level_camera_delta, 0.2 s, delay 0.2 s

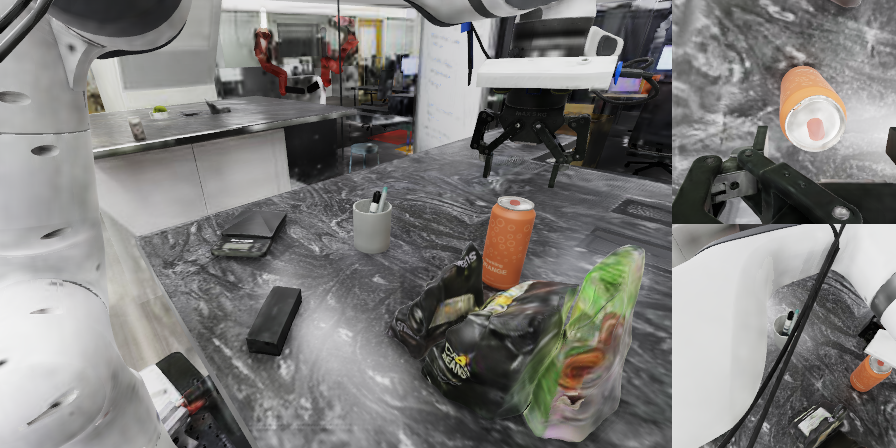R 277 188 495, -1 100 -1, -81 0 58, 87. Camera 385, -2 45 89, 100 4 0

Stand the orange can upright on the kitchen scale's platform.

R507545505500500499500
